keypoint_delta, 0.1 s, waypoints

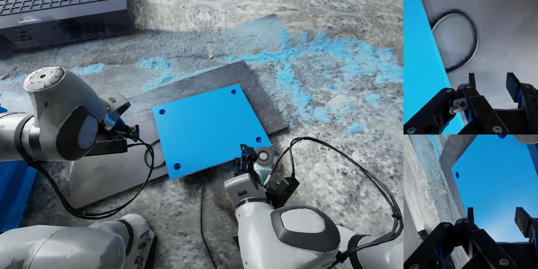R 118 540 171, 4 54 84, -20 83 -52, 56. L -288 561 235, 0 100 5, -100 1 -8, 44. Camera 728, -3 91 41, 100 3 0

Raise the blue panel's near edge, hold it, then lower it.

R488521493493491504501501501 L502511496500501504500501503
